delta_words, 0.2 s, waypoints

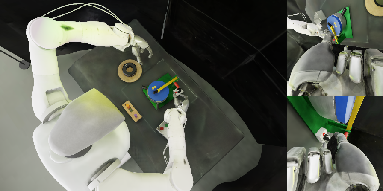R 206 1045 261, -29 54 79, -82 -57 9, 47, tips -54 -68 201, -51 -124 200, -27 -77 97, -7 -79 92, 11 -87 82. L -13 872 437, 13 87 -47, 62 30 73, 60, tips -55 60 198, -56 132 198, -27 78 99, -5 80 94, 13 85 84. Camera 1119, -2 97 24, 100 2 0

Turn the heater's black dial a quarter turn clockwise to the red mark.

R right 3 up 2 near 3 tipaway 0 open 2 L close 1t500500500i500500500r500500500
